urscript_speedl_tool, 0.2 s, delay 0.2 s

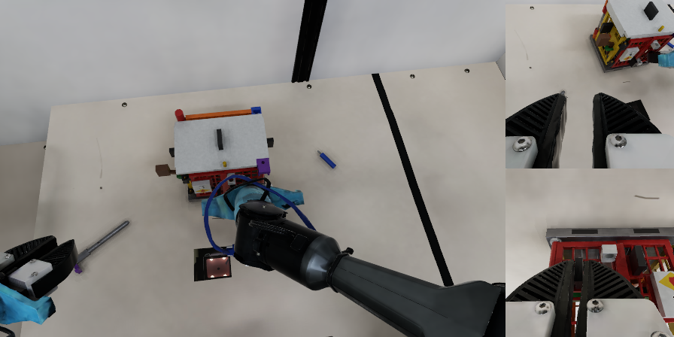R -8 620 239, -7 83 55, -99 0 -12, 7. L -268 485 101, 35 62 70, 94 -26 -24, 20. Camera 686, 0 91 42, 100 0 0

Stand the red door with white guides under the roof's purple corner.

speedl(in_tool([0.003, -0.001, 0.005, 0.01, 0.01, -0.01]), a=5) # right
rq_move(201) # right
speedl(in_tool([0.000, 0.000, 0.000, 0.00, 0.00, 0.00]), a=5) # left
rq_move(198) # left
